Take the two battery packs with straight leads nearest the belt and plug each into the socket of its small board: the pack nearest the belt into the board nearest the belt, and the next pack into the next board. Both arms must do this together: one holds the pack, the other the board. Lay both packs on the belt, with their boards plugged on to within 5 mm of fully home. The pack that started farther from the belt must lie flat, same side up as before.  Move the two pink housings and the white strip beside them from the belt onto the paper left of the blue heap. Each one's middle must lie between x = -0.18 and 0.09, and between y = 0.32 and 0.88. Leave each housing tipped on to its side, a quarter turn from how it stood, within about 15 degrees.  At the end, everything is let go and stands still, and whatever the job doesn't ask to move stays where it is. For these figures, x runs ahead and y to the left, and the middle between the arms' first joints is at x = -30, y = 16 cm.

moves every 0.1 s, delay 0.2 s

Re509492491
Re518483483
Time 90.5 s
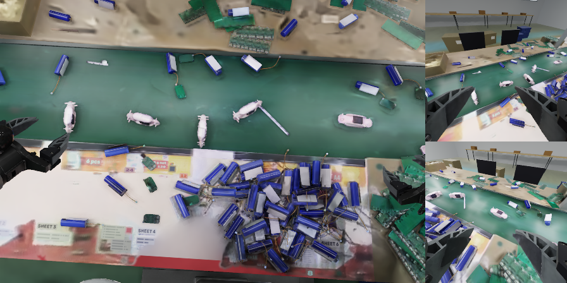C572 R611725311472557578594498535079e586711200 L413695328540555573589497454079e399688208

R500504498e521478480
R499505497e521476481
R499505497e521474482
R499505497e521473484
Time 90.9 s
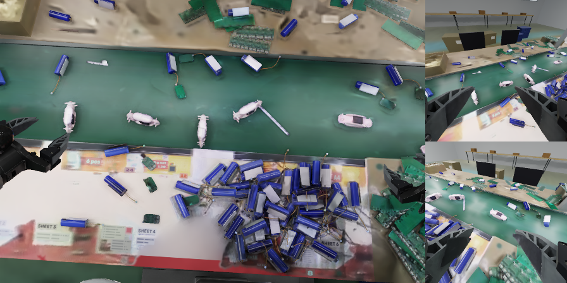C572 R611723312473555579594498534079e592705195 L413695328540555573589497454079e399688208

R500505497e524468485
R501505497e525464485
R500504499e522468489
R499503500
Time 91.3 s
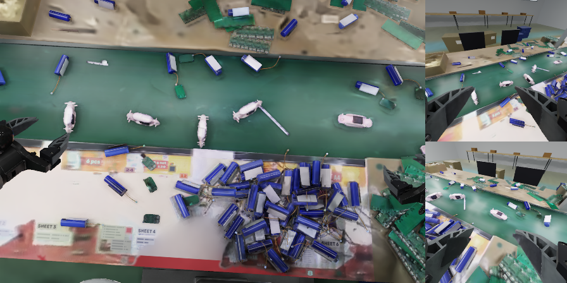C572 R611724311472556578594498535079e599697189 L413695328540555573589497454079e399688208

hold
hold
hold
hold
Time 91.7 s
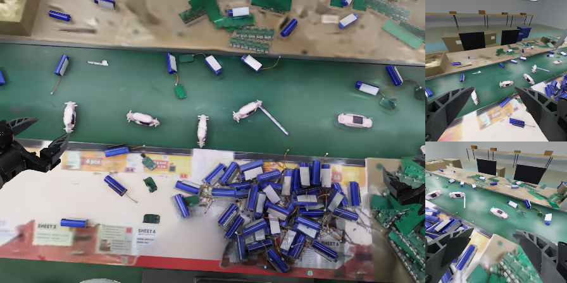C572 R611725311472557578594498535079e602692187 L413695328540555573589497454079e399688208

hold
hold
hold
hold
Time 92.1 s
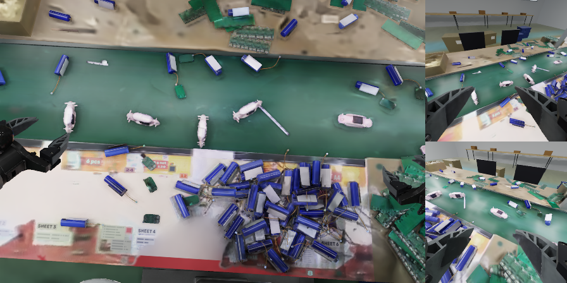C572 R611725311472557578594498535079e603690187 L413695328540555573589497454079e399688208

hold
R488501501499499501500 L503508502498504503500
R476502502499498501500 L507517503496509506500
R457504504499495502490 L512530505493515509490
R444506506498494503490 L514538506491518512490
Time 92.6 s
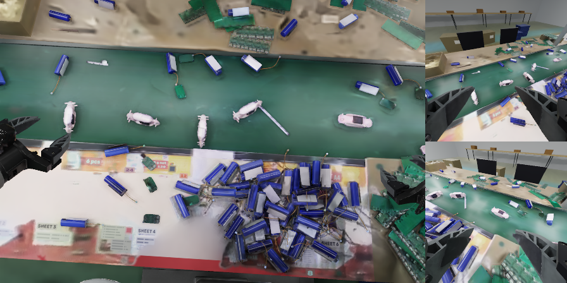C572 R608725311472557577594499535079e603690187 L414696329541558571587500450079e397686209

R436506507497494504487 L515543506490520513487e476461530
R433505507497493504492 L515544506489521513491e478459537
R433504507498493503489 L515545505488520514488
R433504507498493503492 L515544506489520514492
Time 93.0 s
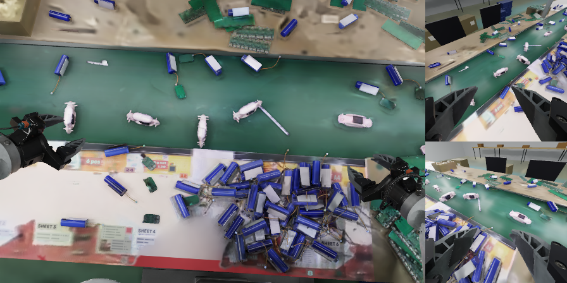C572 R586729313464559572591505541065e602693189 L421711332546572552569507428064e388672220

R432504507498493504488 L514544506490521514488
R432504507498493504492 L512544505489521515492
R432503508498493504488e495518530 L511544504489520515489
R433503508498493504492e493518534 L510542503490519514492
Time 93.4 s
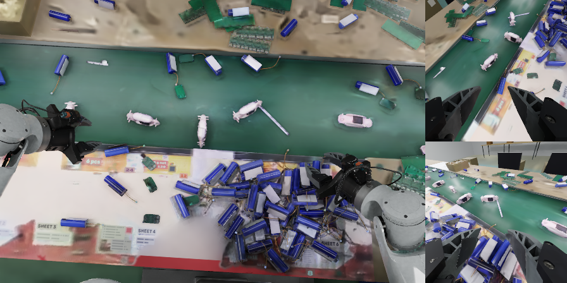C572 R560732316456561566587511549051e601700197 L428727335542587527542507410050e385654242

R433504507498493501492 L507534501492514511493
R433504508497493499500 L505525502494510508500
R432503508497493496500 L502512502497505504500
R433502509498493493500 L501503500
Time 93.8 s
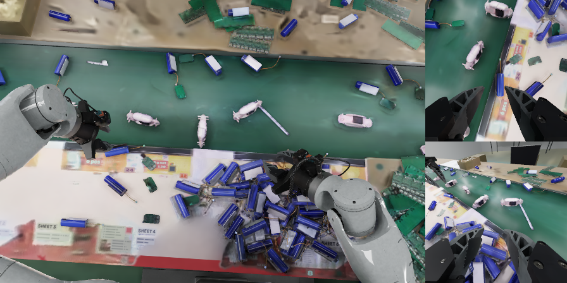C572 R533736319449563559582515555039e597708212 L432742337530595507518501402039e393640265

R432502508497492492500e506488583
R436505509498491489500e493485585
R437504510499491489500
R434502510498492491500
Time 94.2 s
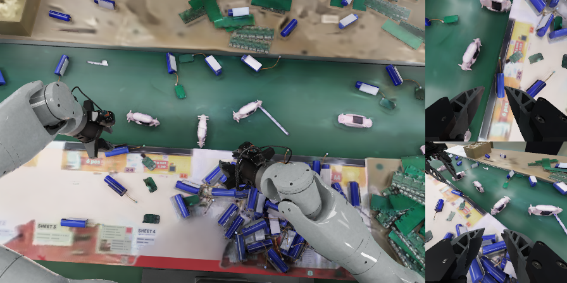C572 R506739321451572549578512561037e592710237 L433744337528596505515500401038e395639269

R434503510498493491500
R435503510498493491500
R437503508498493491500e443475548
R441503509498494491500e442472540
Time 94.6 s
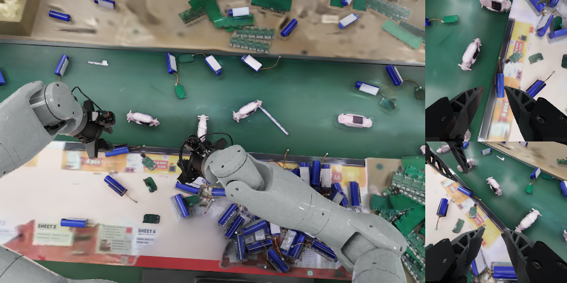C572 R480742324456580541573505568037e576705264 L433744337528596504515500401038e395639269

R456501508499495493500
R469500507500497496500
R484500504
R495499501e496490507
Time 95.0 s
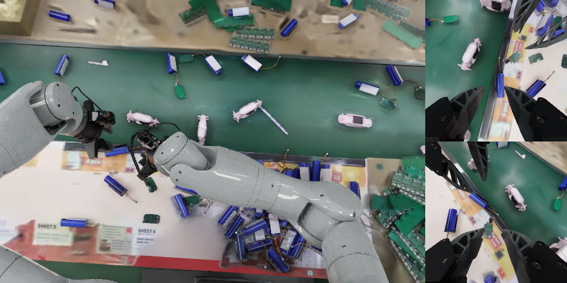C572 R459744327462586534568501573037e556697278 L433744337528596504515500401038e395639269

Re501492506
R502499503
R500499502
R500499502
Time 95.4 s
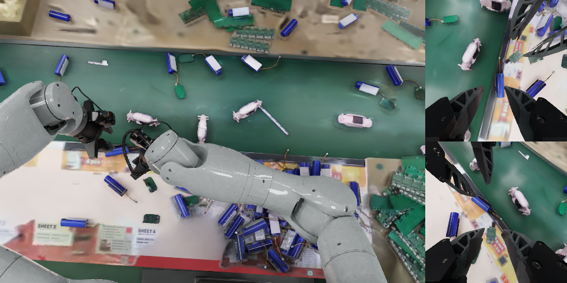C572 R456744327462586534567500574037e553694280 L433744337528596504515500401038e395639269

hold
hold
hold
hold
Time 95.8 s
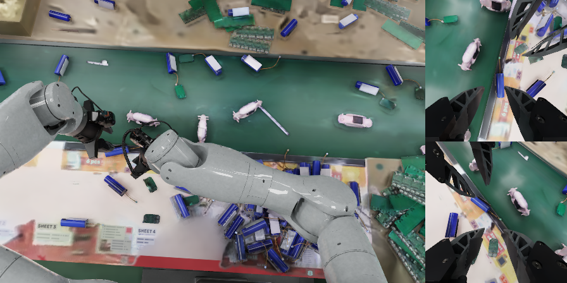C572 R456744328463586534567500574037e554695280 L433744337528596504515500401038e395640269

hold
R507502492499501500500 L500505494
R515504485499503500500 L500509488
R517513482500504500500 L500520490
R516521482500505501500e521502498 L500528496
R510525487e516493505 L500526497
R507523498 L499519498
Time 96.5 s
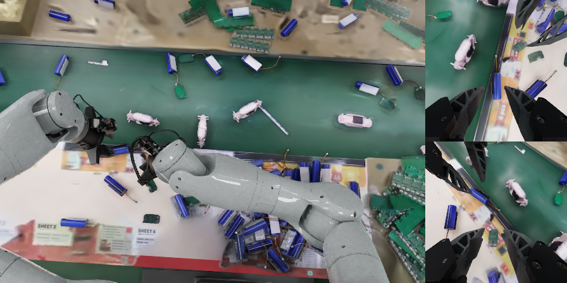C572 R461747322464586536571501570037e558697277 L433749334529596505515501401038e394641268

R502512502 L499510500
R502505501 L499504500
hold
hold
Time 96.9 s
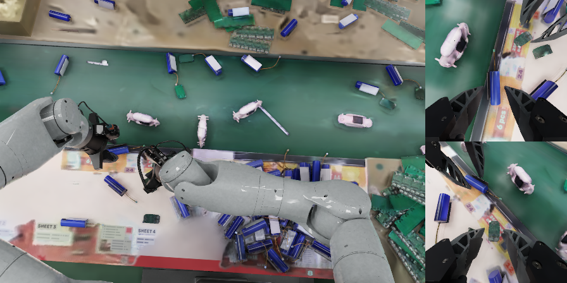C572 R463754321465586536572500569037e561696278 L433755333528596504515500401038e396643271

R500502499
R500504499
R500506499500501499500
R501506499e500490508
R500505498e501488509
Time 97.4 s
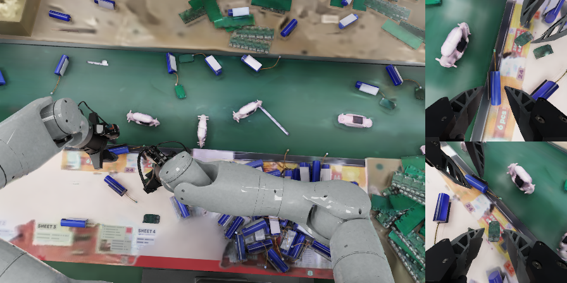C572 R464755321465586537572500569037e561696278 L433755334528596504515500401038e396643271

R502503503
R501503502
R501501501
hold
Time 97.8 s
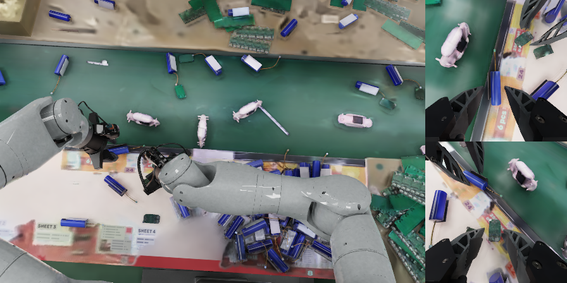C572 R464757320466587536573500569037e561693280 L433755334528596504515500401038e396643271

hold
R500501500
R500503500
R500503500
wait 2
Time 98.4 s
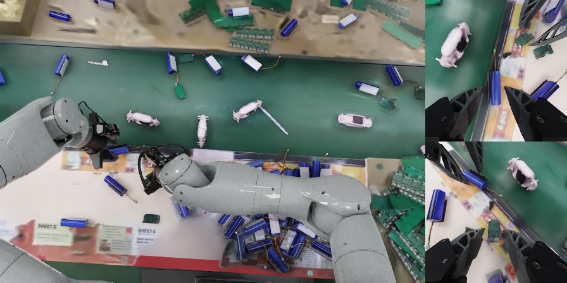C572 R464758320466586537573500569037e561694280 L433755334528596504515500401038e396643271

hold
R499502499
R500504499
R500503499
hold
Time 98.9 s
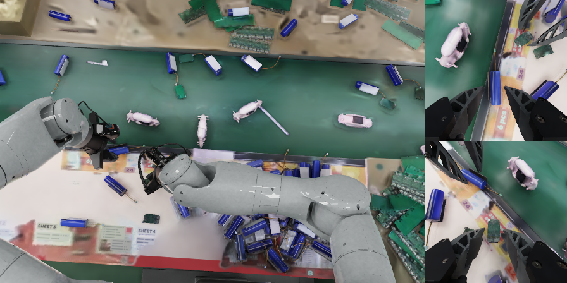C572 R464758320466586537573500569037e561694280 L433755334528596504515500401038e396643271

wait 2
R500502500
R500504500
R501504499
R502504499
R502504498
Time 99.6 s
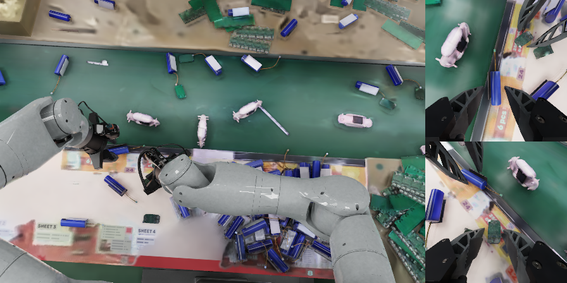C572 R463759321465586537573500569037e561694280 L433755334528596504515500401038e396643271

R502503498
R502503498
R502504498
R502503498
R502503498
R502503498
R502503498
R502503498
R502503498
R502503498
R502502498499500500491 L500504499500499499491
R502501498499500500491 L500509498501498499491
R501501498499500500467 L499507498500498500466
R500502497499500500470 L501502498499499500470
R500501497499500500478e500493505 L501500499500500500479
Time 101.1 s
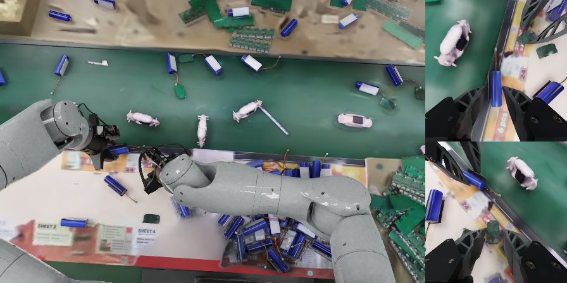C572 R463759321465586537573500568027e561694280 L433757334529596506517501401026e396644271

R500501497499500500478e500491506 L500500499500500500479e503494504
R501501498500499499478 L500500499500500500479e504493504
R501501499
R500490499 L500492499
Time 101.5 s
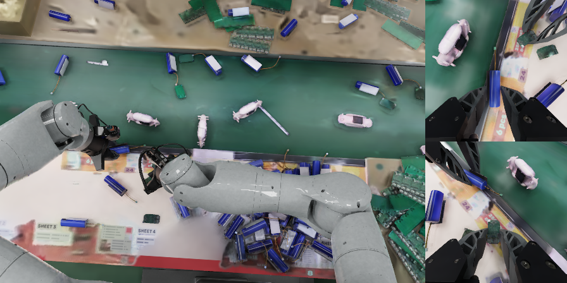C572 R463759321465586537573501568023e561692281 L433758334529595506518501402022e396643272

R499479499 L499485498
R492475504501489501490 L493479495500505501490
R487476507501479501490 L486477488500510503490
R490483511502475500490e500457523 L481482484501515504490
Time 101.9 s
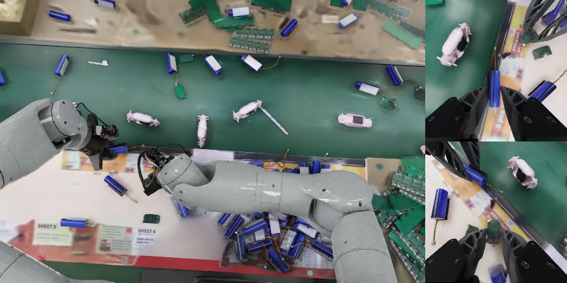C572 R463755319464587534570501571023e561689283 L432754332528596505516500401022e395642270

R489487511503472501490e495451523 L480488481500518504490
R490488514504471499490 L484492484500513504490
R489488513503472499490 L489494490500508502490
R491489511503479500490 L496497495500505500490
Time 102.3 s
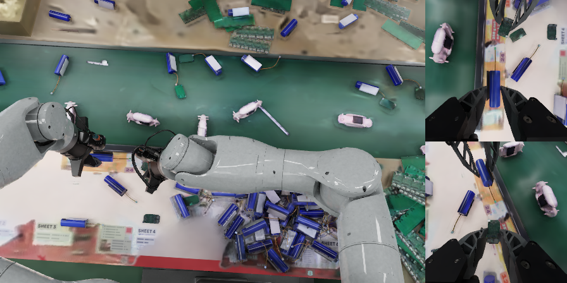C572 R457751319453587516537503593023e561676290 L424748326522598499494501400022e392639263

R495492510503486500490
R496495506502493500490
R498496505
R498496502
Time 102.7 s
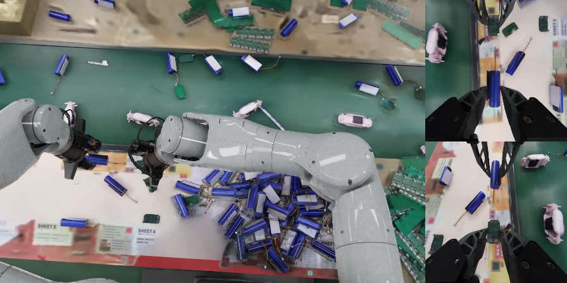C572 R455749321450587504510501600023e555665293 L422747324521598498488501401022e391639261

R497495502
R497495502
R498496502
R498497502
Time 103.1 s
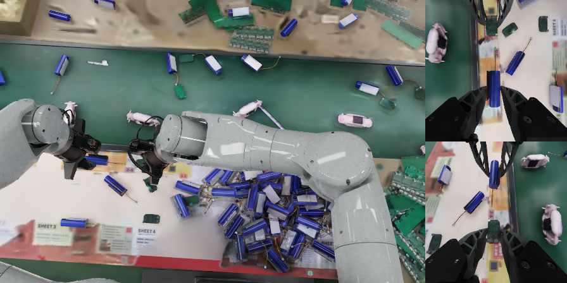C572 R455749322450587504509501600023e555664293 L422747324521598498488501401022e391638261

R499498501
hold
hold
hold
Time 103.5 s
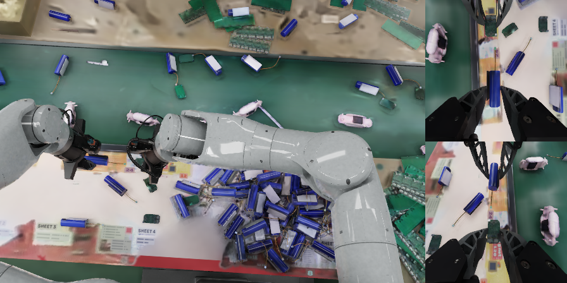C572 R454748322450587504509500600023e554664293 L422747324521598498488501401022e391638261

L504500498
L507500497
L507500497
L507500498
L507500499
L508500499
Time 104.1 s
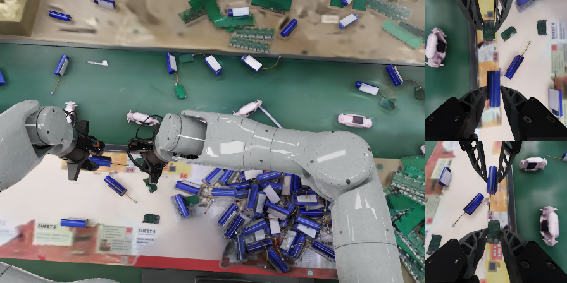C572 R454748322450586505509500600023e554664293 L424747323521598498487501401022e391638261

L508501499
L509500499
L506500499
L505500499
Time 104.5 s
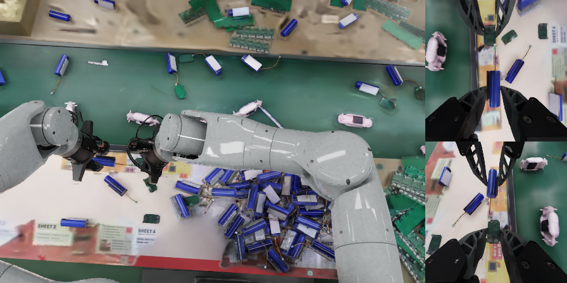C572 R454748322450586504509500600023e554664293 L427747323521598498488501401022e392638262

L502500499
L500500499
hold
hold
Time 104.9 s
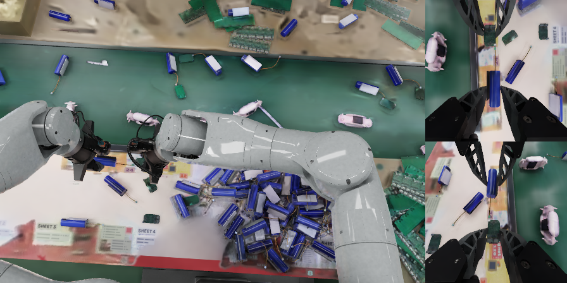C572 R454748322450587505509500600023e555664293 L427747323520598498488501401022e392637262

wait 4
R499499500500500500515
R499499500500500500515
R500500500500500500511
R503502501
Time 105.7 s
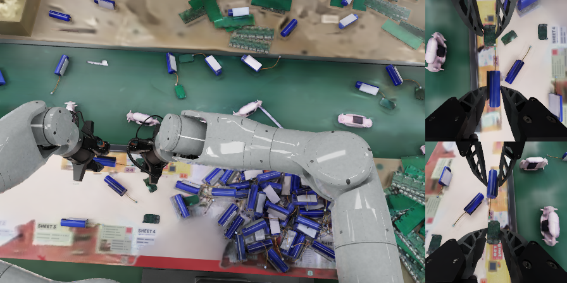C572 R454747322450586504509500600030e555664293 L428747323521598498487501401022e392638262

R507494500
R511486500
R512482497499506499500 L498497512500494500490
R512484493499512498500 L496493522500489499490
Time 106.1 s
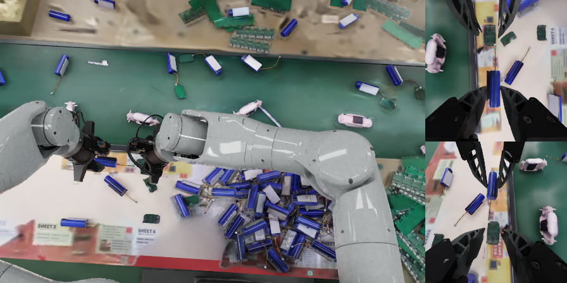C572 R455746322450587504509500600036e556663293 L428747322521598498487500401022e392638263

R506494487498518498500 L493489540501482499490
R500503484497522497500e501520496 L490488551501475498490
R497509480495523497500e492520496 L489496560502473498490
R497510483497524496500 L488505562501471498490
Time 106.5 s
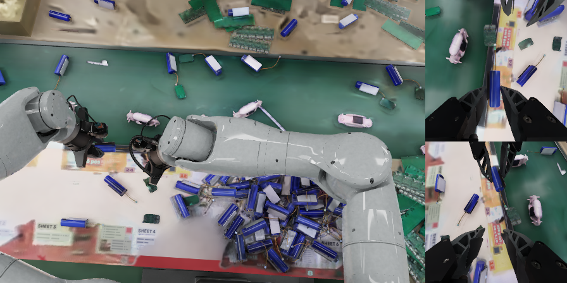C572 R459741321456589515532500595036e561666293 L427743334524597503509500400022e395637268

R496511481496524497500 L488517558500472498490
R495511479496524497500 L488526556501473498490
R496510482497523497500e479512495 L491533533500484499490
R495510482497522497500e478510495 L495535512500495500490
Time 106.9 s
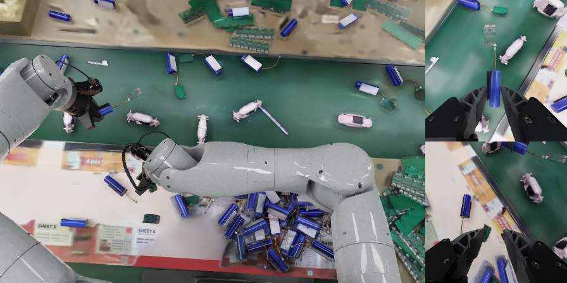C572 R460745315469592525565501576036e556674290 L423746359525596515549500413022e404642281

R498509488498517497500 L497525502
R498507490498511498500 L499515500e510503509
R500505495498505499500 L500505502e508498507
R499502497 L496502500
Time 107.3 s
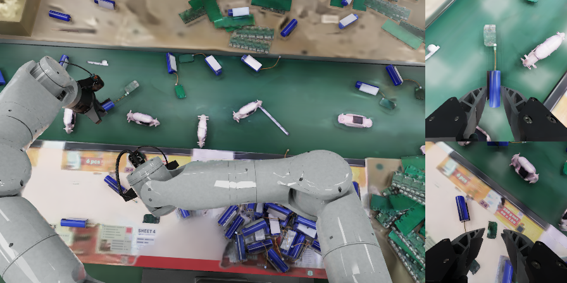C572 R459748310481593530584500554036e549678289 L422757365525595517557500418022e410651287

L497499501
hold
hold
R499510499 L499500500500500500515
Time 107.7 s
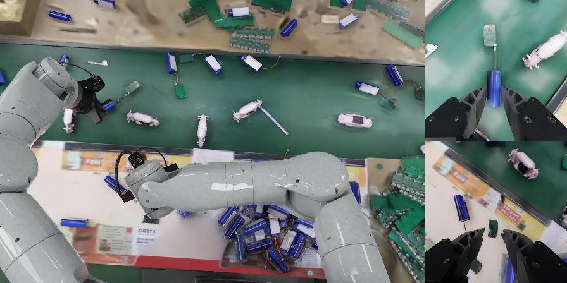C572 R458749309482594530586500552036e547679288 L422758365524595517557500418022e412651289

R498519499500501500500 L500500500500500500515
R499523498 L500500500500500500512
R499521497500501499500
R500512498 L500489500e503486502
R500505498 L500478500e501478500
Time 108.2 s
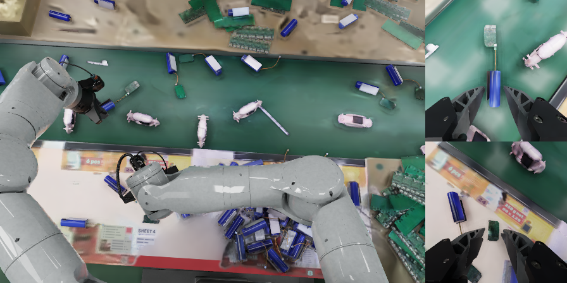C572 R458755309482594530586500550036e546682287 L422758365524596517557500418035e412650289

Re498493503 L502473487500510501500
Re498493503 L507475471500519500500
L509481460500525500505
L512486455500528500505
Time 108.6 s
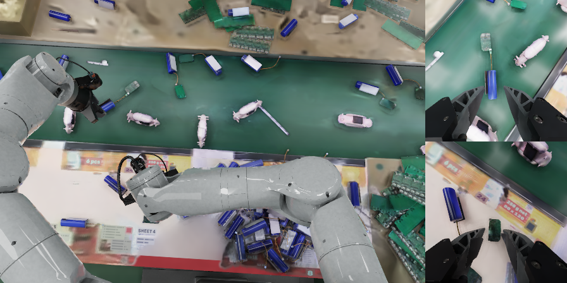C572 R458757309482594529587501550036e545682287 L422750362525596515549501413036e410642287

L513490453499529499505
L513491453499530499500
L511495453500530499500
L512498453500529499500
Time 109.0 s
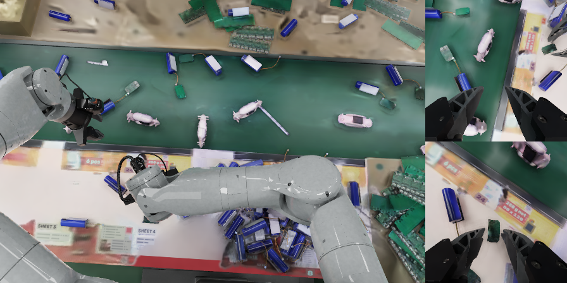C572 R458757309483594530587500550037e545681287 L426744343528596503508501400041e404633279

L512502453499529499500
Re498493503 L513504454499529499500
Re498493503 L512507454499529500500e490501485
R500499502 L512509455500530499500e490504486
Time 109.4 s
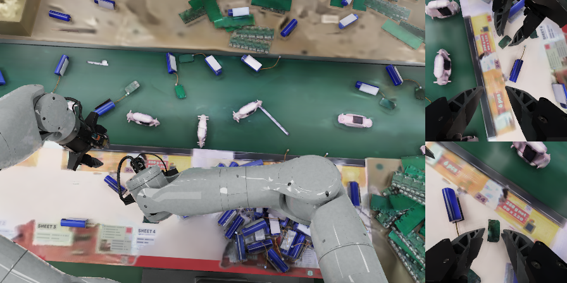C572 R458757309483594530587500550037e545681287 L429744326527596492469501405042e401629273

L511518473500517498500
L506528488499504499500
L501529494
L500524498
